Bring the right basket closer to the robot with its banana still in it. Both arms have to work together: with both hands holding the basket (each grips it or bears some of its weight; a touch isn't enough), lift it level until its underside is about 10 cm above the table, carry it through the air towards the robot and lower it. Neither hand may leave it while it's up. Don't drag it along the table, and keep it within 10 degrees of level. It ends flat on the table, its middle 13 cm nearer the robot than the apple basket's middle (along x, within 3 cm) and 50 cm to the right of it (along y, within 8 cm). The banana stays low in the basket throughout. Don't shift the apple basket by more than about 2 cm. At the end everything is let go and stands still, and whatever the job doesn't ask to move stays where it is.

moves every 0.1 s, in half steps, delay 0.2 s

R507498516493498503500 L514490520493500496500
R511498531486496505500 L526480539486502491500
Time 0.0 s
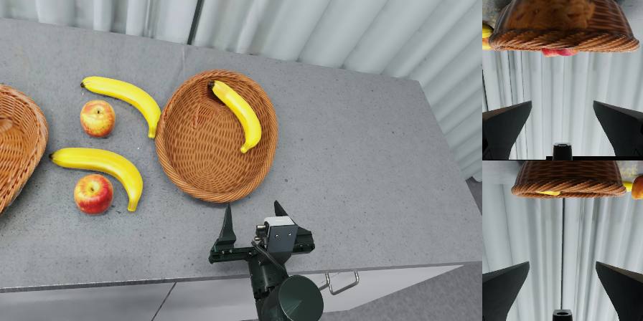C554 R548643325482505598402503482085 L424648302479511597402504479084

R511490540486492507491 L531468552484500488492
R512484544486490507491 L533468559484498488492
R514486546486490507495 L535474560481498485495
R506488528493494504500 L520482536490498489500
R508492529493494504494 L522492536488498491494
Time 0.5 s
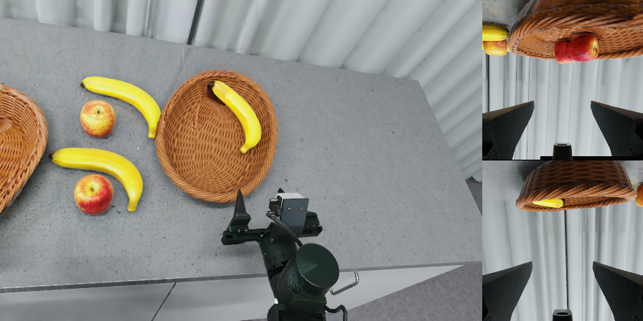C554 R553644333479518596402497480077 L432644313484527595402507481077

R516496539486494505494 L534498549480500489494
R518498547482492506500 L544496559477500486500
R510496529489494504500 L527500535486500491500
R510502529489494504495 L527506533484500490494
R516506539485494505495 L539508544480500489494
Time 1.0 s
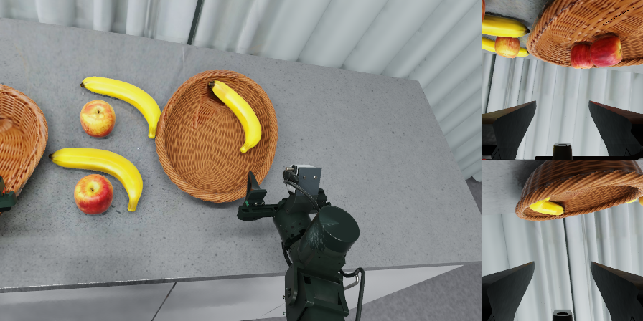C554 R556643342474528593403490476072 L440641324487541590403513480072

R522506546480494506500 L551508555477502486500
R512504527487496503500 L530510532483500492500
R512508527487494503494 L532514528484500490494
R518510539485492505494 L546516540480502489494
R522510548480492506500 L558518549477502486500
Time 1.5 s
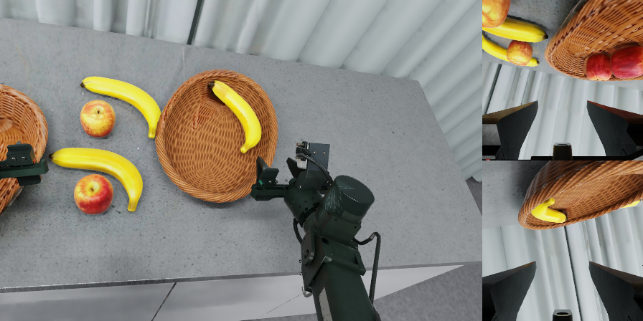C554 R559644350470538588405483475066 L448643334491555583404518478066

R512508527486496505500 L537516527484502490500
R512512527486496505494 L538518523485502492494
R516514539485494505494 L550522532481502492494
R522516548480492506500 L563526537477502486500
R512510527486494505500 L539520519483502492500
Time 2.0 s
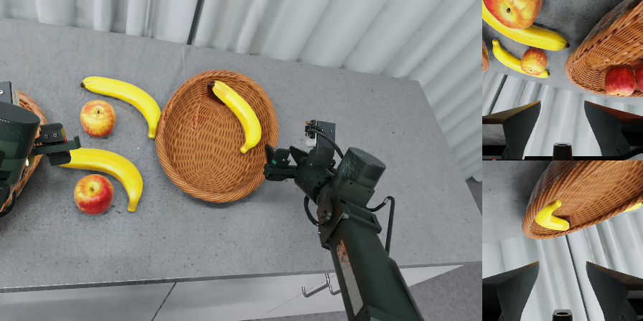C554 R563646359465547581407476474059 L459645343497566575405523477058

R513514526486494505494 L541522516483502492494
R516516539482494506494 L557524521481502492494
R520520548480494506500 L570532525478502489500
R510516527486494505500 L542524512485500492500
R510516527486494505500 L543524508485500492500
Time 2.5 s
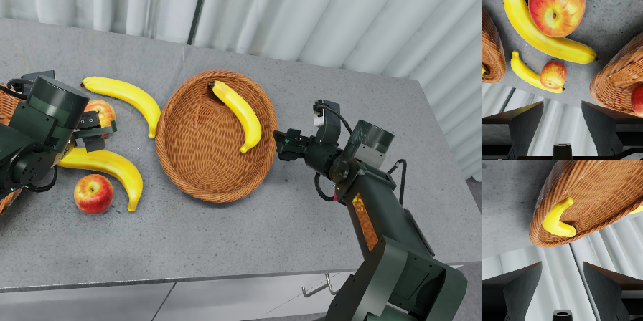C554 R567649369460556573409468474052 L472649350504576565407527475052

R515518541482492506500 L559524512483502492500
R518524547480492508500 L575530511479504491500
R509520525485496505500 L546526505483502494500
R507520524485494505500 L545524500485500494500
R511522540482494506500 L557524503483500494500
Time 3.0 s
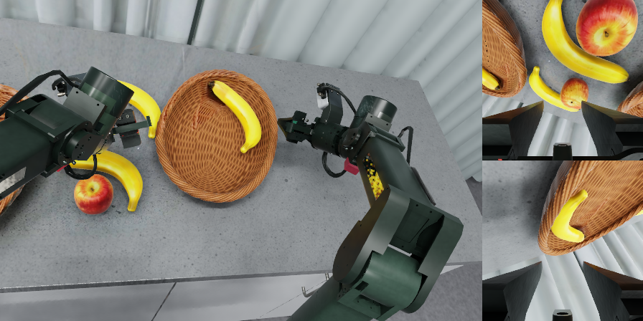C554 R571652378455563563411461475052 L485653353511582556409531473052

R512530544480494508500 L570528500481502494500
R507524524484494507500 L546526494484500496500
R502520519488494506500 L534522494488500497500
R501518523488494506500 L534520496490500498500
R501520523488496506500 L536520494490502498500
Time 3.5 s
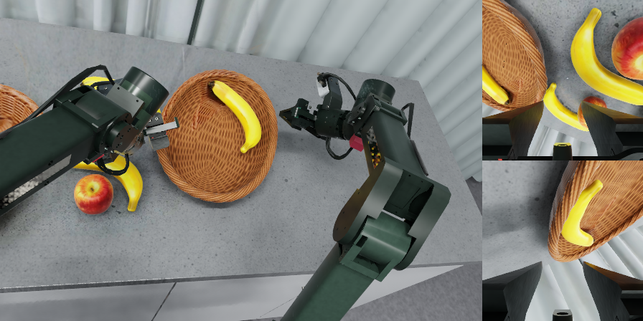C554 R574656387451569554413456477052 L497656354516587547410533470052

R498520516488496506500 L530520493490500498500
R499516512491496504500 L524518495492500500500
R500514510493496504500 L519516496494500501500
R500514508495496503500 L517516496494500501500
R498516508495496503500 L515516495494500501500
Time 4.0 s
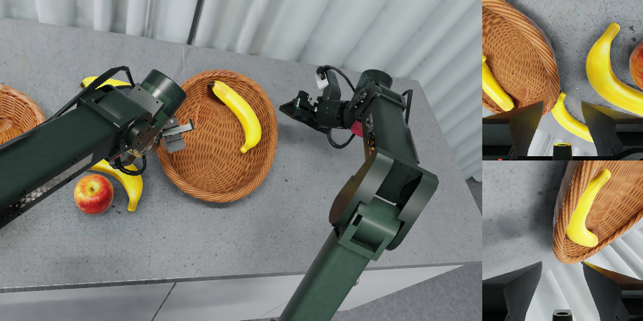C554 R575658392449571548415452479052 L505658354518588543411534469052

R498516510495498505500 L515516495494502501500
R498514510493498504500 L515516495494502501500
R499512506495498503500 L509516496
R498512500 L505516497
R498510500 L502514499
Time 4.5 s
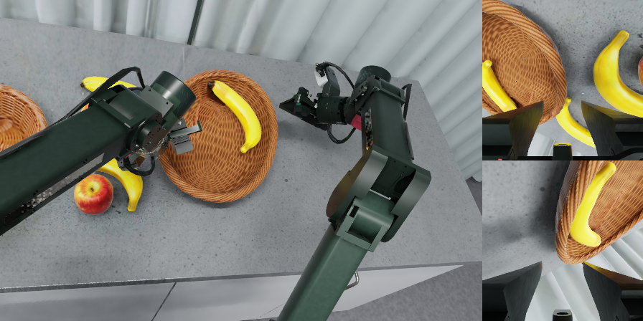C554 R575659394447572546415451479052 L508658353520589541412534468052

R498510500 L500514498
R498510500 L500514498
R498510500 L500514498
R498508500 L500510498
R498504500 L500504498
